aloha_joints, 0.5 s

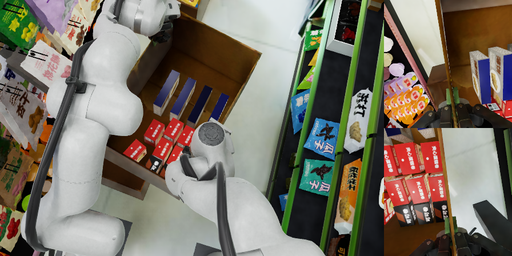R joints 15 -10 15 -162 5 153 39, 321 -45 558, 0 0 -100, -22 -98 0, 5. L joints 5 43 -4 -82 3 125 15, 723 247 553, -1 0 -100, -22 -98 0, 5. Camera 11 -3 1818, 32 1 -95, 28 -96 8
[0.091, 0.750, -0.065, -1.435, 0.050, 2.181, 0.254, 0.06, 0.253, -0.174, 0.267, -2.829, 0.085, 2.663, 0.682, 0.06]

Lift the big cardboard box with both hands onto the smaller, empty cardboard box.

[0.154, 0.793, -0.065, -1.387, 0.055, 2.181, 0.378, 0.00, 0.302, -0.060, 0.387, -2.739, 0.041, 2.685, 0.954, 0.00]
